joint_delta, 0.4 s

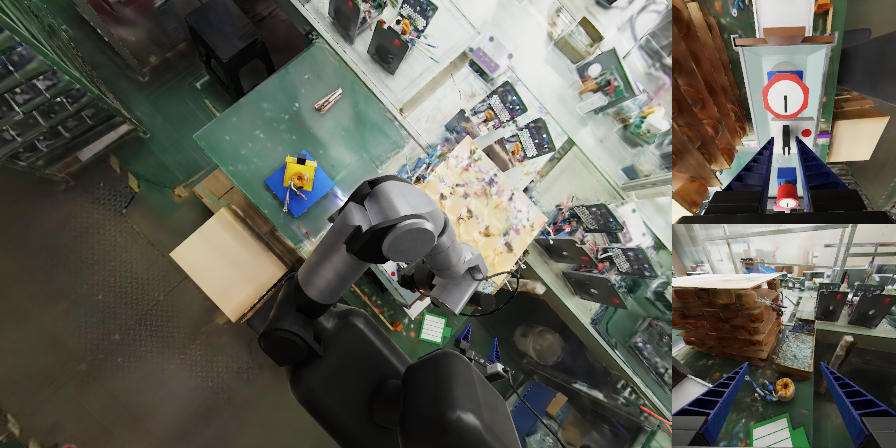R joints 42 -54 -8 -134 -22 1 -64, 339 -322 223, 93 25 -27, 26 -97 -2, 103. L joints 44 175 70 -115 120 58 101, 281 40 260, 1 0 -100, -100 8 -1, 33. Camera 75 312 1058, 18 -4 -98, 71 -68 16

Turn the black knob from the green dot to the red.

L513497513500494510496467
